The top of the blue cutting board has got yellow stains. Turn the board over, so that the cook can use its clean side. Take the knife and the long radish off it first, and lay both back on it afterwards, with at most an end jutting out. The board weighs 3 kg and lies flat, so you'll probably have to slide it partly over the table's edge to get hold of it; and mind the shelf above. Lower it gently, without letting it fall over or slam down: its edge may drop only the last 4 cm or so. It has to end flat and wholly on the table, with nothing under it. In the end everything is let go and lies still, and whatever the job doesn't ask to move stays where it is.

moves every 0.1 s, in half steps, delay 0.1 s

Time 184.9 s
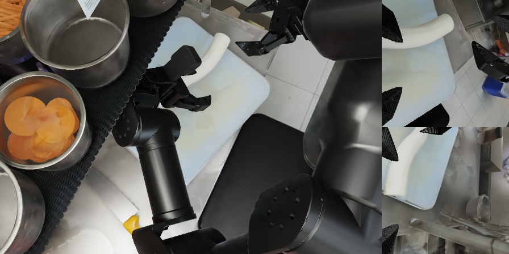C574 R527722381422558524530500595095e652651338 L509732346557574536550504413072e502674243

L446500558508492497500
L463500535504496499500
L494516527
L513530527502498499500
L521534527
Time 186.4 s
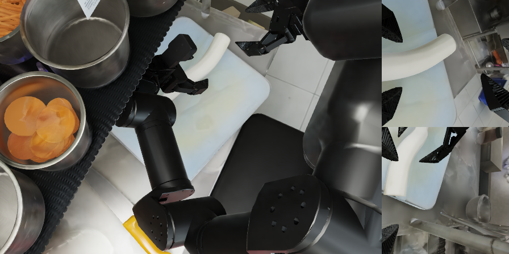C574 R527722381422558524530500595095e652651338 L508742361557571541553507416072e501674256

L506510504e489494499
L499508498499500503460
L496504495499500503460
L499502496498500501460
L499502496500500500460
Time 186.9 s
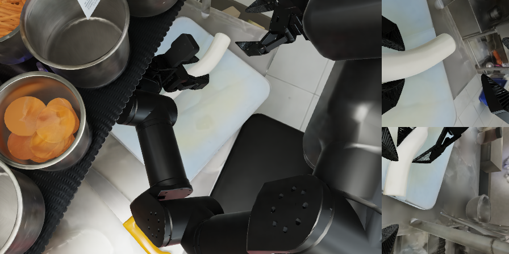C574 R527722381422558524530500595095e652651338 L509743362556571542553507416045e500673257

L499504496500500500460
L499504496500500500460
L499502498498500501460
hold
hold
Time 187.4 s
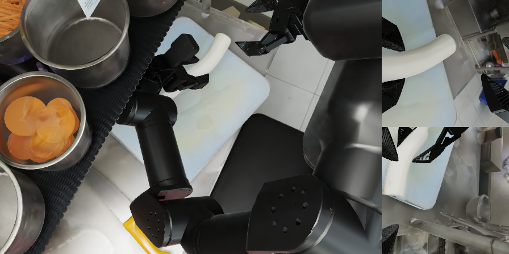C574 R527722381422558524530500595095e652651338 L509743362556571541553507416044e500673256

hold
hold
R498500501 L496478480500498500490
R497500499 L491456461
R496498499e510496543 L491446465
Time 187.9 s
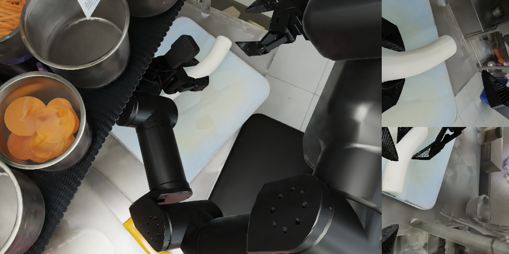C574 R527722381422558524530500595095e652651339 L508742358556573540553506416043e500673253

R493498498500498500500e511498558 L486454465504488501490
R488498496500494500500 L480468452504478499490
R489498497 L477478444504478499490
R484496497497496499500e497508537 L476482447504476499490
R479494494497494499500e494510546 L475486445504474499490
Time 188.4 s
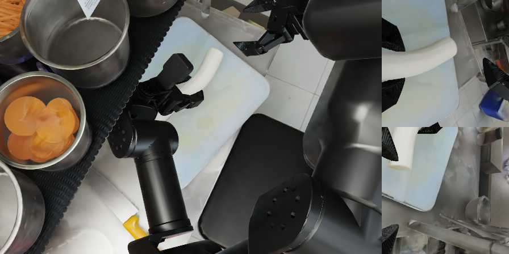C574 R525722380422559522529502596095e653652346 L503736345549573548565506424041e502672235

R475490496500492500500 L477492449504476499490
R470492493496492501500 L477490449504476501490
R461490492496490501500 L474488446504472501490
R461488496498492501500 L476490447502476499490
R451488493496490501500 L478492446502476499490
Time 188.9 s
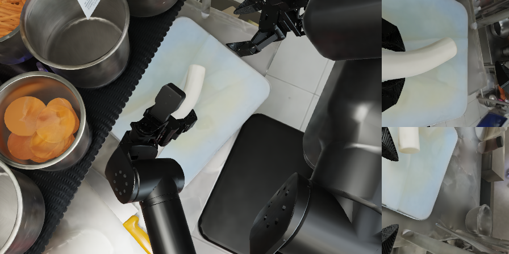C574 R519721379422560516523504597095e649656354 L496736330537572558580506441041e508669216

R443490487494488500500e457542542 L474490446503474501490
R446490490496490499500e457540542 L474492447502476499490e537480446
R440498490496490499500 L477490449502476499490e538478449
R429506483494488500500 L473490444504472501490
R430504485496488501500 L474492446503476501490
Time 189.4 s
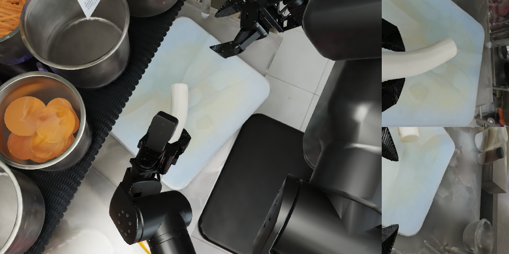C574 R507721375422563505514510599095e639666362 L489735316523572565592506460041e515663203

R432506485496488501500 L475494445502476499490
R430514481496488499500 L473490444502474499490
R436514483496490499500 L474492446503476501490
R432514480496490499500 L474490447503476501490
R432518478495490497500 L473492444502474499490
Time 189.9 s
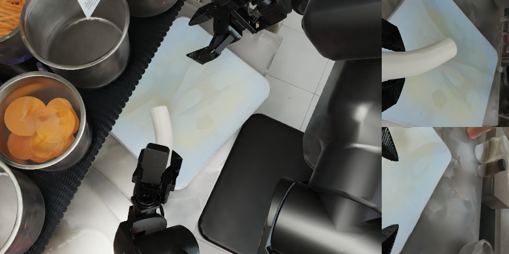C574 R492725370423564495505514599095e623675368 L483736301508572568598507482041e523654191

R434514480496490499500 L474492447503476501490e539476472
R435514482496490499500 L474492447503476501490e547480476
R434518480495490497500 L473490444504472501490
R439514482496492499500 L472490448503474501490
R437514481496492499500 L474492447503474501490
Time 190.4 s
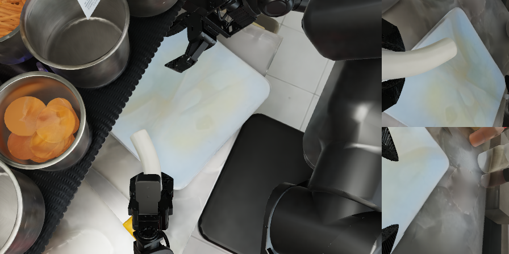C574 R477731365426565485497518598095e606680372 L476736285492573568600507504041e532648185

R434520478495490497500 L469490445503472501490
R437516481496490499500e430498523 L470492449503474501490
R435514482496490499500e430494525 L470492447503474501490
R438520485497490499500 L469492445503474501490
R438514485497492499500 L468492447503476501490
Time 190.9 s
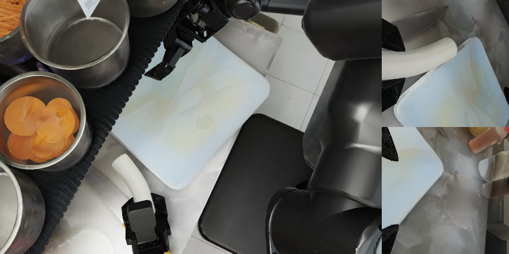C574 R462736360428566476489523597095e590680375 L470736271477573565596506526041e543645183

R461506490 L478490471503484501490
R467504490498496501500 L480490477503486503490
R469508489497494499500e465490516 L480490477503488503490
R469508489497494499500e464488518 L480490477503488501490
R472504499 L482488483501488502490
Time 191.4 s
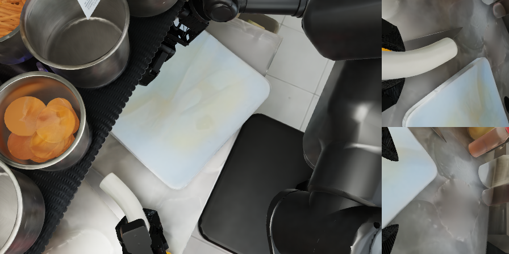C574 R453739356431566471484525595095e579679376 L466736262469573561592506539041e549645183

R480506498500498500500 L485490486501490504490
R485504492 L487488494503494503490
R485502494498496501500 L487490494503494503490
R488502496e484490516 L487490494503494501490
R489502499e485490518 L489490493503494501490
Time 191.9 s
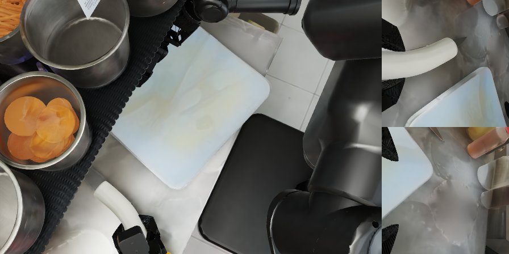C574 R449740355431565469482526595095e574678378 L464736258465573559589507544041e551645183

R490504501 L487490494503496503490
R489504499502498499500 L487490494503496503490
R493502498 L489490497
R496498499 L491490503
L493490504
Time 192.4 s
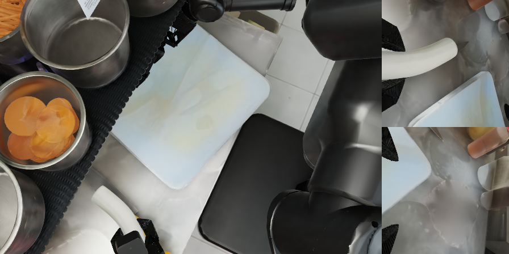C574 R447741355432566469481526595095e572676380 L463736256464573558588507547041e552645183

L493490504
L493490504
L493490504
L493492504
L495494504
L497496503
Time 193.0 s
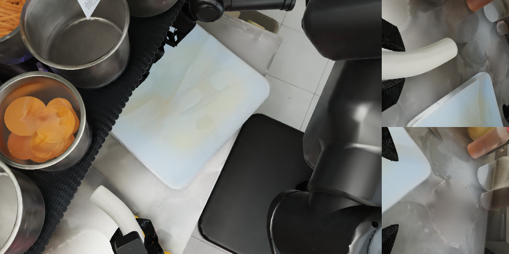C574 R447741355432566468481526595095e571676380 L462735256463572559588507547041e553645183

hold
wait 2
R500522500501498489500
R499546503502496480500
R495552504505494477500
R495552504505494477500
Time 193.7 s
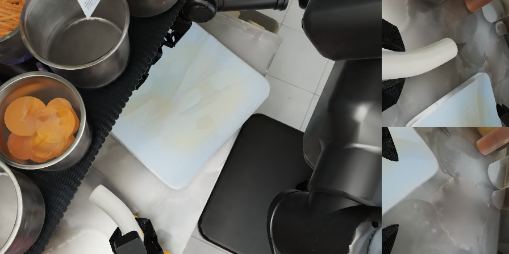C574 R448748355439572468482527595095e567675379 L462735257463572559588507547041e553645183

R504530492504492486500
R516510484502490493500e487486517
R527506480500488494500e499490523
R530508490502488493500
R534508482500488494500
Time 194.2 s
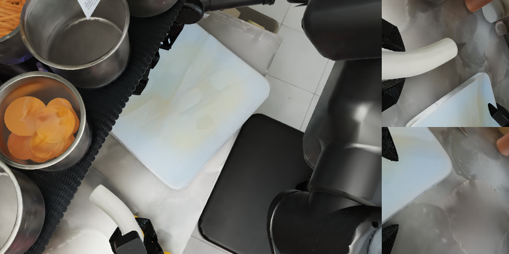C574 R450753352449578465477527593095e559671381 L462735257463572559588507547040e553645183

R539508472499486492500
R546510466499484490500
R550510460498482488500
R552510460498484488500
R552508460499486490500
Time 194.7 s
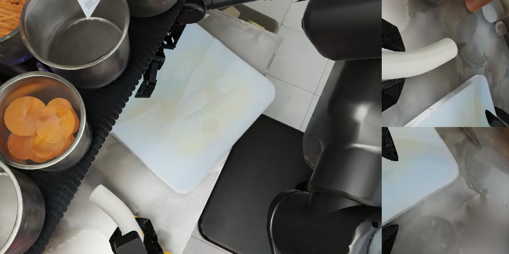C574 R457753348456581461467526591095e560670383 L462735257463572559588507547040e553645183

R549508458497492492500
R547510457496496495500
R549510456496498495500e527510504
R551512456496498495500e527510504
R551512458496496495500
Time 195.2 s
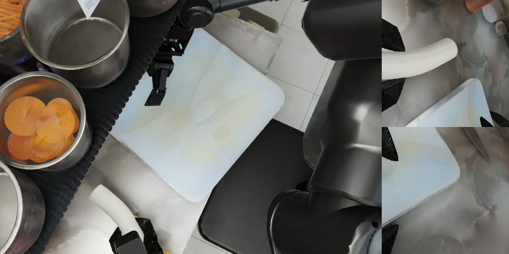C574 R463752342459582460465526590095e564671384 L462735257463572559588507547040e553645183

R551512458496496495500
R548514461496498493500
R543512465496498493500
R522490482495506504500
R506470492492514513500
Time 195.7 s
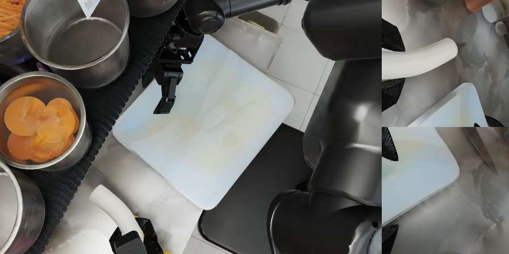C574 R469752336458581460465526590095e569673384 L462735257463572559588507547040e553645183

R501452496492520520500
R504448499494522521500
R520448504501522521500
R535454511506522519500
R552460518512518517491
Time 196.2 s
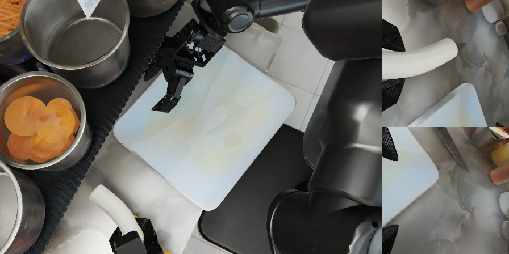C574 R469739337438571467476523594095e586677382 L462735257463572559588507547040e553645183

R563466524518516515491
R566466527521516514486
R567466524521516514490
R544482511511510507494
R524502496
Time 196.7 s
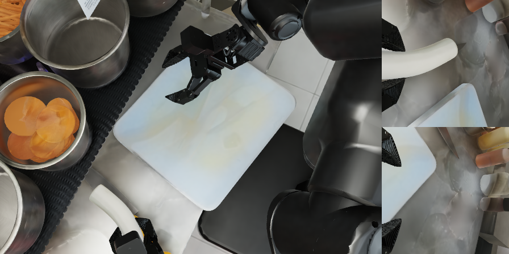C574 R481729343424564489489504599081e605677381 L462735257463572559588507547040e553645183

R506502500
hold
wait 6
Re490490527
Re480478553
R497500503e469472565
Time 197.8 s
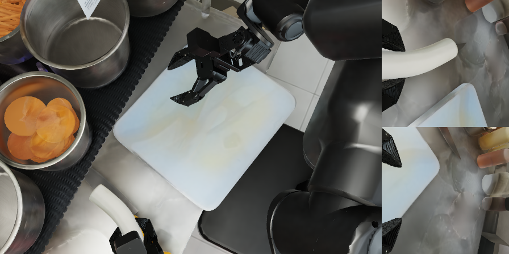C574 R483729343424565489490505599080e607675383 L462735257463572559588507547040e553645183

R497500505e469472559
R499502504
R503504508
R504504505
R503504503
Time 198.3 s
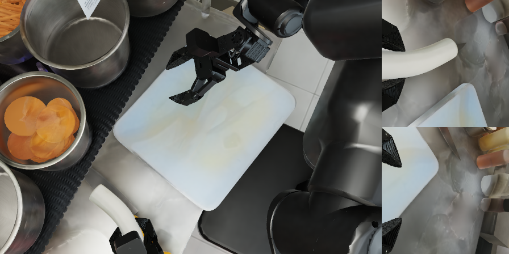C574 R482729343424564489489504599080e603672391 L462735257463572559588507547040e553645183

hold
hold
hold
hold
hold
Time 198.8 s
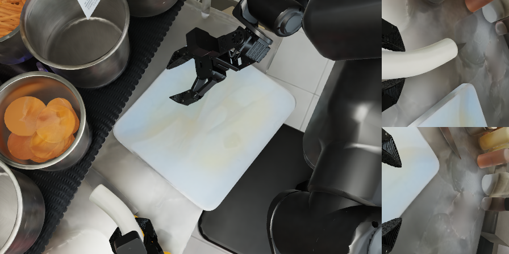C574 R483729343424565489489504599080e603671393 L462735257463572559588507547040e553645183

hold
R530500494509492510500
R559498489521484518500
R561510482513486508500
R561510482513488508500
R563496486521486518500
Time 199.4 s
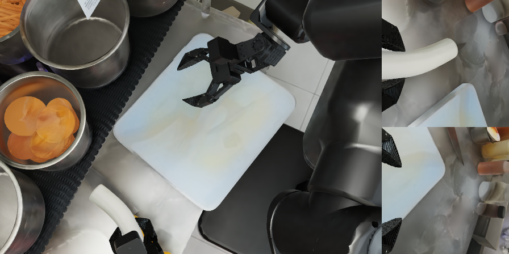C574 R490728342419558490482492598080e610666396 L462735257463572559588507547040e553645183

R559510482513488508500
R560510484513488506495
R561498486518484517495
R558508485513488508500
R561514488515488508500
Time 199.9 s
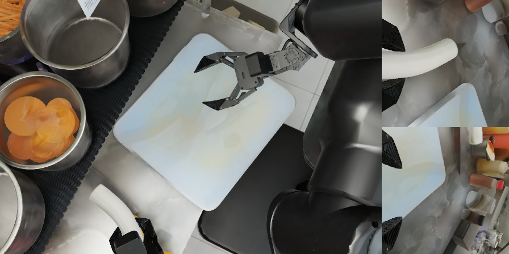C574 R503727339413547489474474593077e618660400 L462735257463572559588507547040e553645183

R563500487521484518500
R557512487513488508500
R558512489513490506500
R561498488520486516500
R557510487515488508500
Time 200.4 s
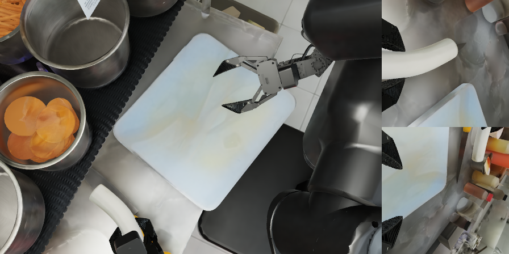C574 R515726337408537486469456584076e622656402 L462735257463572559588507547040e553645183

R558510489515488508495
R561500488521484518495
R556510490514490510500
R556510490513490508500
R563498486520484516500
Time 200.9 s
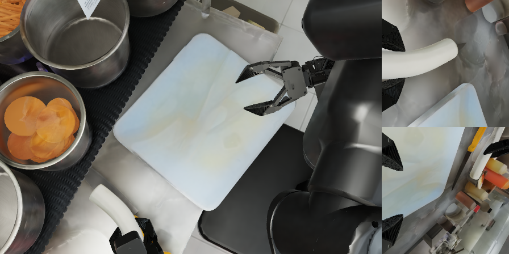C574 R528727335406529481467440573071e625652402 L462735257463572559588507547040e553645183

R553508489513488508500
R552508491514490510500
R561498488521486518500
R553508489513488508500
R554508491515488508494
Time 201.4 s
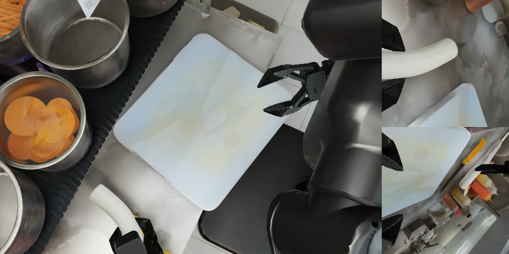C574 R542727332406519474468426559071e628651402 L462735257463572559588507547040e553645183

R561498488521486518494
R551506489514490510495
R551506489514490510500
R561498486520486516500
R553506487515490508500
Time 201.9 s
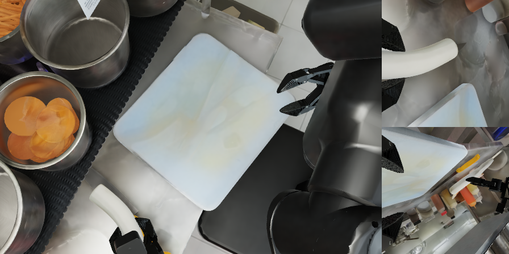C574 R554726330407511466474414543065e629650402 L462735257463572559588507547040e553645183

R551506487514488510500
R561502488521484518500
R571520485525482519495
R566530482525482519495
R546552487523484518500
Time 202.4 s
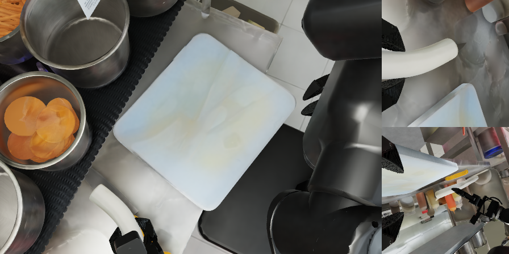C574 R569728327411505455483404523063e631651399 L462735257463572559588507547040e553645183

R532562487520486516500
R516554491515490514500
R508546491512492511500
R504540492509492510500
R500534494509494508500
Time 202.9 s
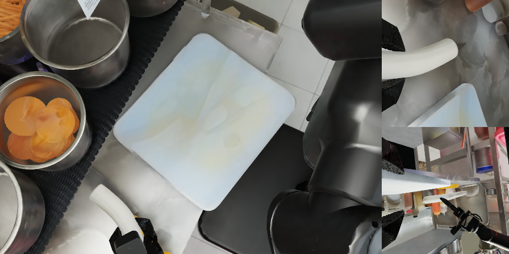C574 R576741325416502446493401508061e630660391 L462735257463572559588507547040e553645183

R499528496506496506500
R501522496504496505500
R501518496503498503500
R500514494503498503500
R500514494503498503500
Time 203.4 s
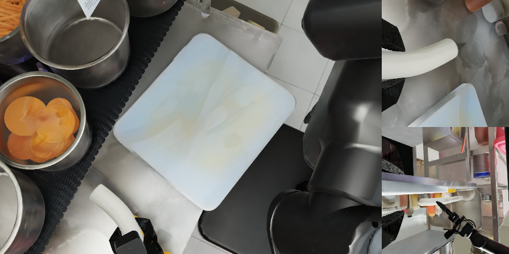C574 R577747325418501443497400503061e627665387 L462735257463572559588507547040e553645183

R499514496503498503500
R499514496503498503500
R499508496
R499502496
hold
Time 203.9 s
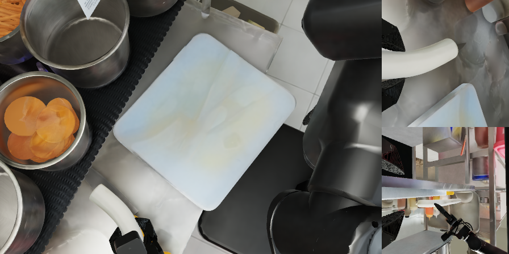C574 R577750325419501442499400500061e626667384 L462735257463572559588507547040e553645183

hold
R475500508
R451500518
R439498526
R447498524
R458500520
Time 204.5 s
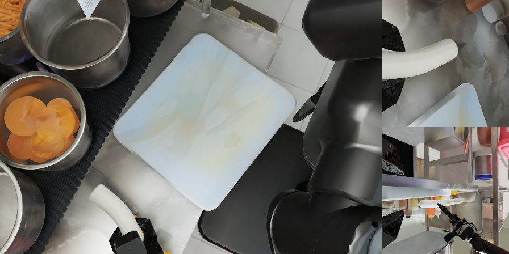C574 R569750327419500442499400501061e623667387 L462735257463572559588507547040e553645183

R475500513
R478500511
R480500509
R478498509
R482498508
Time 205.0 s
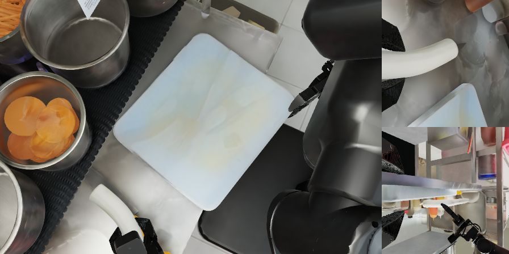C574 R563750330419500442499400500061e621667389 L462735257463572559588507547040e553645183

R484500508
R482500508
R482500508
R485500507
R493500504500498500460
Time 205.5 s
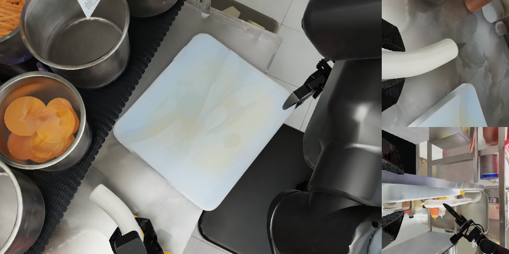C574 R559750331419500442499400500061e619667390 L462735257463572559588507547040e553645183

R497500503500498500460
R499500503500500500460
R501502502500500500466
R501500502500500500477
R501500502500500500477
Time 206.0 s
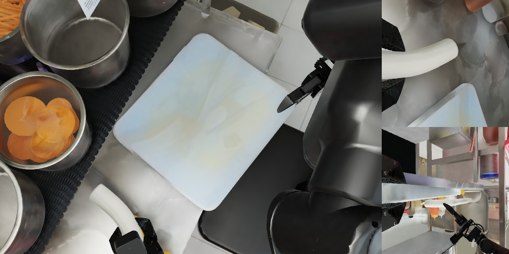C574 R558750331419500441500400500024e619666392 L462735257463572559588507547040e553645183

R501500502500500500477
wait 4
R498472507495498491490
R498442513490498482490
R492410521486498477490
R490398520484498476490
R482390523480498473490
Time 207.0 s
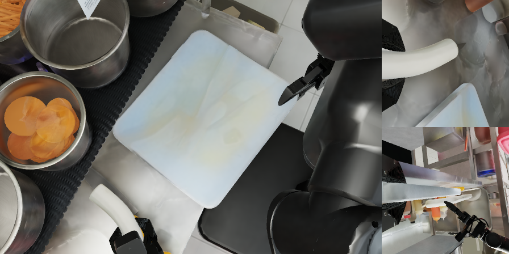C574 R557739334420507440486401507025e621654402 L462735257463572559588507547040e553645183

R477386520480498471490
R471384520482500472490
R466386520482500472490
R460390520478500471490
R456394519476502472490
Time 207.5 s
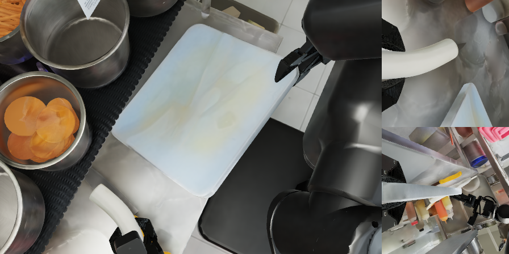C574 R550713339424518438460411523025e622628417 L462735257463572559588507547040e553645183

R453400511476506472490
R453406503477510474490
R452414495475512477490
R453418490475514477490
R452424489475516477490
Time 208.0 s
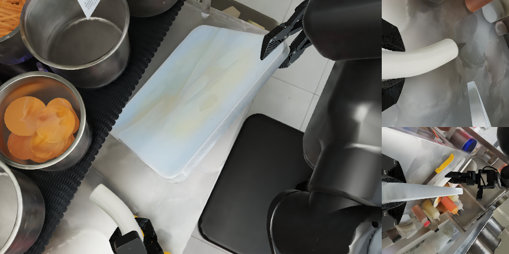C574 R539692342423525441443431545025e622609420 L462735257463572559588507547040e553645183

R453428490476516478490
R451436499474516479490
R451440504474516479490
R452448508475516481490
R456452508473516484490
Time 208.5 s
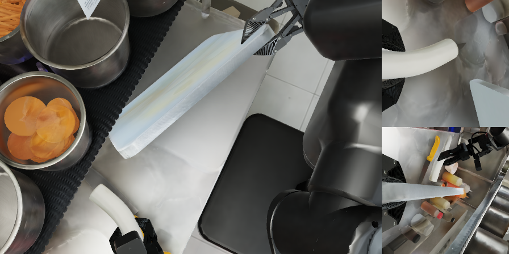C574 R527678344420530448440457568025e622599420 L462735257463572559588507547040e553645183

R460460511472516484490
R461462511472516484490
R466466511472516486490
R470470510471516489490
R475476513469518489490
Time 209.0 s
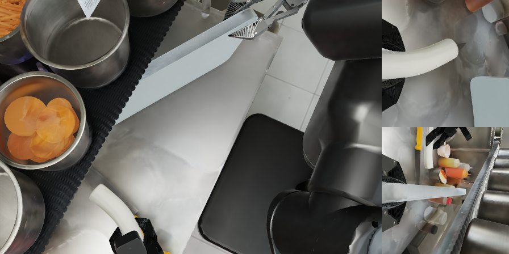C574 R517673352416533457450484585024e622596419 L462735257463572559588507547040e553645183

R477478512469518489490
R484482514468518492490
R488484515468518494490
R493488517468520494490
R497494518468520494490
